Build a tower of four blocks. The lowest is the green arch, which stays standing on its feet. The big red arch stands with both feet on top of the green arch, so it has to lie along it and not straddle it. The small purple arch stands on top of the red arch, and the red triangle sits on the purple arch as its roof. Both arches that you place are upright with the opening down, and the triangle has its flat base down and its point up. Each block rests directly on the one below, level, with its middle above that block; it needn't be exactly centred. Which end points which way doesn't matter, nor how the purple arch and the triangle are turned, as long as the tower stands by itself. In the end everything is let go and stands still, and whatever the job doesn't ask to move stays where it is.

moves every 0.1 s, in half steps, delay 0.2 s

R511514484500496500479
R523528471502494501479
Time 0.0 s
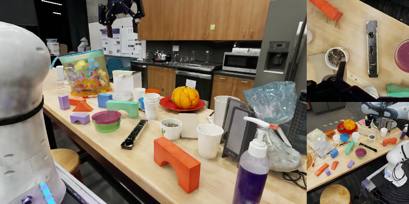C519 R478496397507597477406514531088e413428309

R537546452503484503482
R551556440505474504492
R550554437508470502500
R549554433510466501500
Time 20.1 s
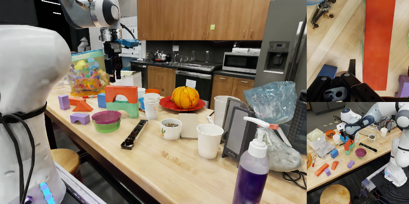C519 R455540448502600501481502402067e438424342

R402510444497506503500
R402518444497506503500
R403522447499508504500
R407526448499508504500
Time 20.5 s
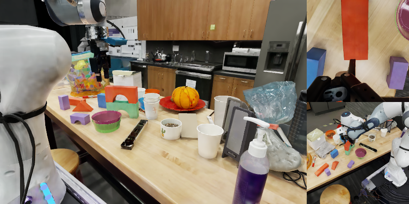C519 R442540442502600500479501402067e438423335

R412540453501508504500
R414552458501508502500
R421558462501508502500
R434568468501506504500
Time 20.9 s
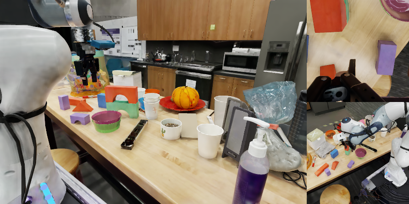C519 R431543437502600499476500403067e438423332

R449570475501506504500
R461570482501506504500
R467566486499508504500
R472552490499508504500
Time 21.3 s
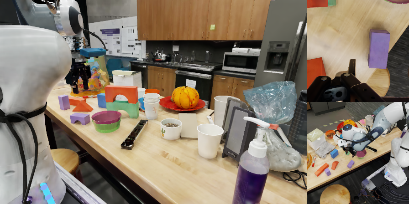C519 R423552433502600500475501403067e437423334

R475546493499506504500
R476540495500506506500
R479536494500506506500
R479536494498506506500
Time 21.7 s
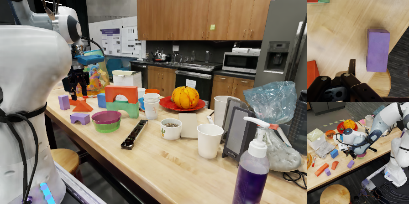C519 R421557432503600500474501403067e435423338

R481534492498504506500
R481534494498504506500
R481532494498504506500
R483526493498504506500
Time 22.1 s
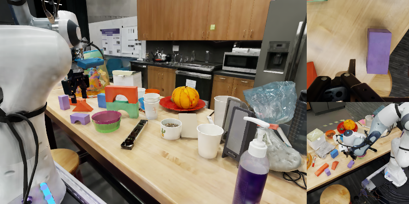C519 R421561432502600500473501404067e434423340

R485522494498504506500
R485516494500504506500
R485514496500504506500
R485512494500504506500
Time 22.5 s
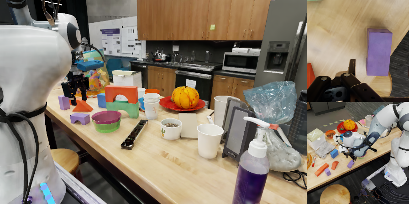C519 R420562432502600500473500404067e433424342

R485512494498504506500
R489512495
R495510496
R500506500
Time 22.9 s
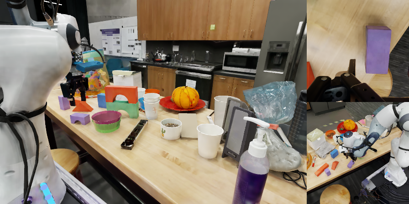C519 R419563431500600500471500404067e433424343

hold
hold
hold
hold
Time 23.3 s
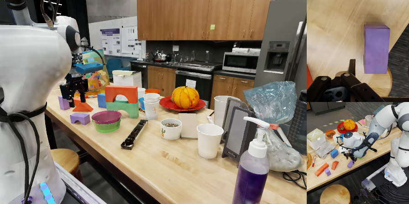C519 R419564431500600499471499404067e433424344

hold
hold
hold
hold
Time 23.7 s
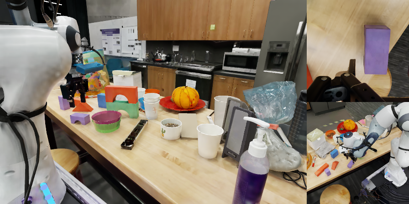C519 R419564431500600499471499404067e433424344

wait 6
R498522499
R498546499
R498546499
R501562496
R504564495
R504564495
R504558495
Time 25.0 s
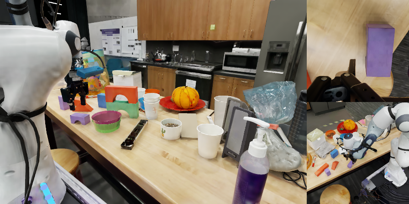C519 R418570432499600500471500404067e430425349

R504546495
R501538496
R501534496
R501532498
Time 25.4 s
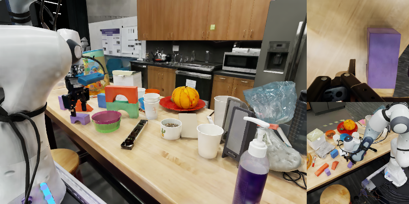C519 R418576432499600500471499404067e428426354

R501532496
R501532496
R499530498
R499524498
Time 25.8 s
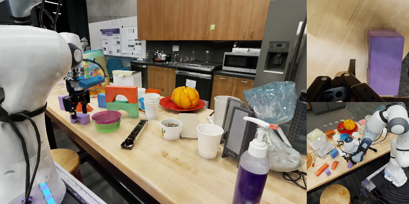C519 R419579432499600500471500404067e426427357

R499520498
R499514498
R498512499
R498510499
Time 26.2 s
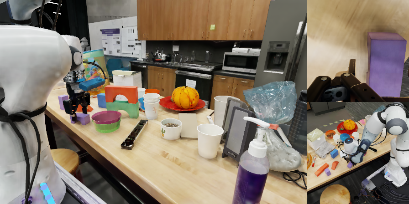C519 R418581431499600500471499404067e425428359

R498510499
R498510499
R500508500
R502506501
hold
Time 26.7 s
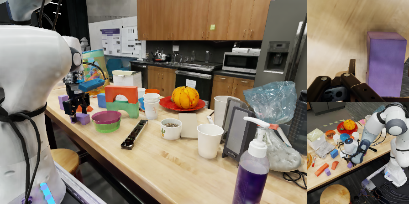C519 R418582431500600499472499404067e425428360

hold
R501498502
hold
hold
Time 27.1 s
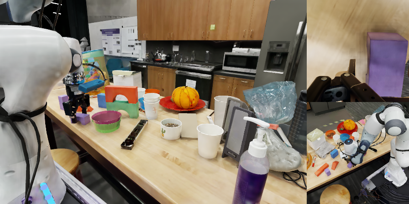C519 R418582432500600499471499404067e424428361

hold
hold
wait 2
R501498498500500500460
R501498498500500500460
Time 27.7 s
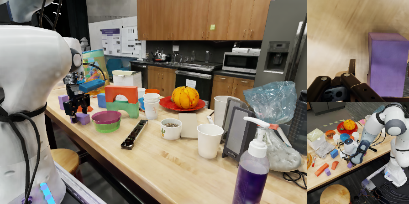C519 R418582432500600499471499404067e424428361

R501498498500500500460
R501498498500500500460
R501498498500500500460
R501498498500500500463
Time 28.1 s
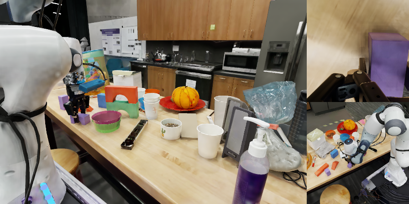C519 R418582432500600499471499404041e424428361

R501498498500500500464
R501498498500500500464
hold
hold
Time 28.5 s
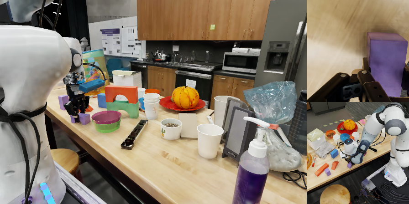C519 R418582432500600500471500404036e425428360

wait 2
R501472498
R501448498
R501406496
R502372494
R504344495500500500490
R506330493
R521330498501498498490
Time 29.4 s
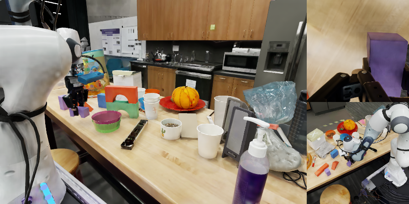C519 R418571432500600499473499404036e429425351

R537338502
R570364516499498498490
R598390529499496496490
R611430534499494496490
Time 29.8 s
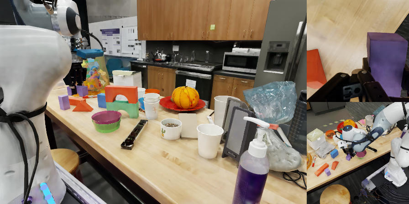C519 R421544433498600501475500403036e438423331

R610462536497494495490
R602482536495492494490
R573494530493494494490
R571500533493494494490
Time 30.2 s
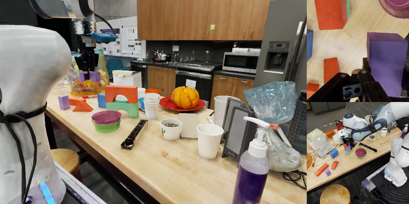C519 R437534438497600503477502403036e441424326

R577502537493494494490
R590502543493492494490
R575504536493494494490
R571510535493496496490
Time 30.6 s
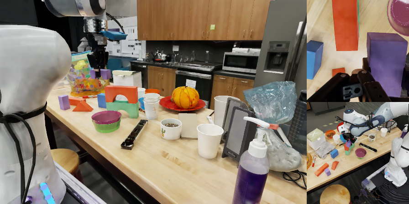C519 R447533441498600503479502402036e441424329

R561516533493496496490
R558518531494496498490
R549518531494498498490
R541516531
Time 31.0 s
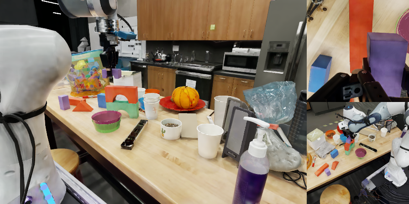C519 R457534444499600502481502402036e441424334

R528520527
R518524524
R512526522
R510528522
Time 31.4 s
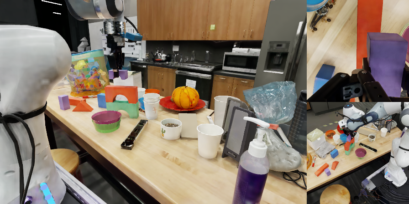C519 R463536446500600500482500402036e440424338

R510528524
R510528524
R508524523
R506518523
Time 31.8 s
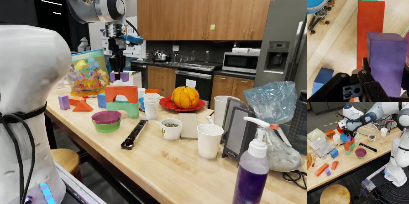C519 R463538446500600499482499402036e440424340

R505512520
R505510520
R505508520
R505508520
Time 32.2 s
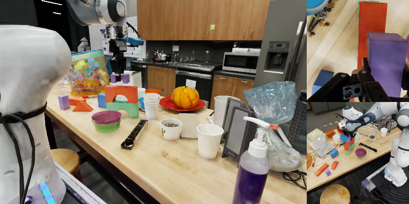C519 R464540446500600499482499402036e439424342

R503508518
R502506513
R500504508
R497502503
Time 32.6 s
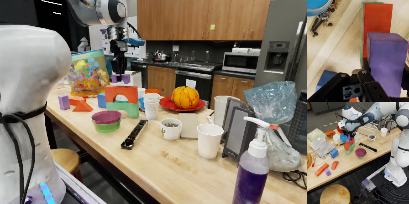C519 R465541448500600500481500402036e439424344

R496498501
R496498499
R496496499
R497498497
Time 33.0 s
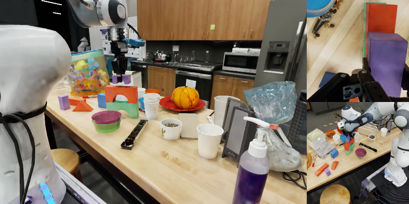C519 R465541449500600500482500402036e438424345

R497498497
R497498497
R497498497
R499498498
R499498498
R499498498
R499498498
R497498497
R499498496
R499500496
R499502496
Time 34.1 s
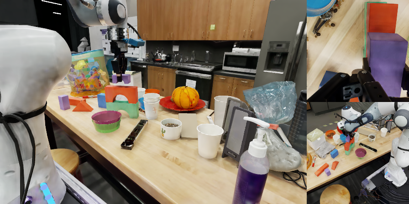C519 R465541449500600500482500402036e439424345

R497502495
R497502495
R497508495
R497512495
R497516497
R498518499
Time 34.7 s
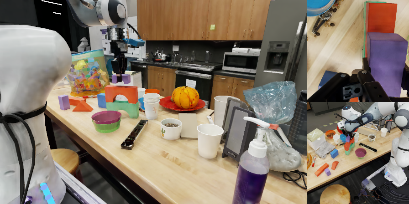C519 R464541449500600500482499402036e439424345

R499520504
R500520506
R502518509
R504518509
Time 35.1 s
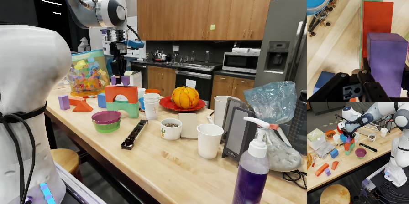C519 R463543447499600499481499402036e439424345

R505514510
R505514510
R505512510
R505510512
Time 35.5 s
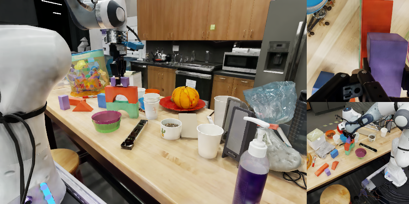C519 R463544447499600499481499402036e439424345

R507510512
R507510512
R505510510
R504508507
R503504505
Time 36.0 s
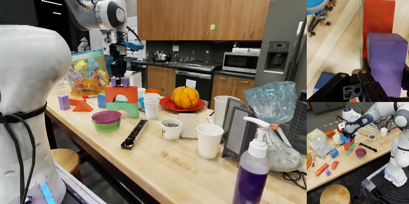C519 R463545448499600500481500402036e438424346

R503498503
R500500500
hold
hold
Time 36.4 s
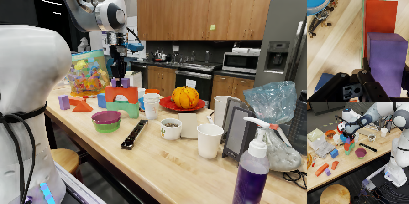C519 R464545448500600500482500402036e438425346

hold
R500500500500500500531
R500500500500500500531
R500500500500500500531
R500500500500500500523
R500498500500500500514
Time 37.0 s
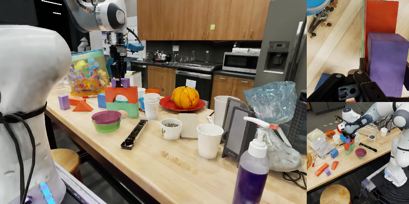C519 R464545448500600500482500402049e438425346

R500498500500500500505
hold
hold
hold
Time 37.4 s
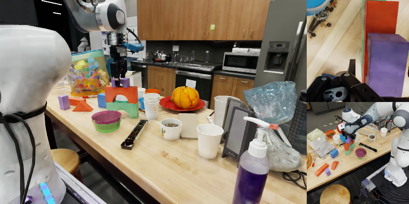C519 R464545448500600500481500402067e438424346

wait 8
R498476499
R498452499
R476426505
R452406509
R428422512498498499500
R416446517
R414472515495498496500
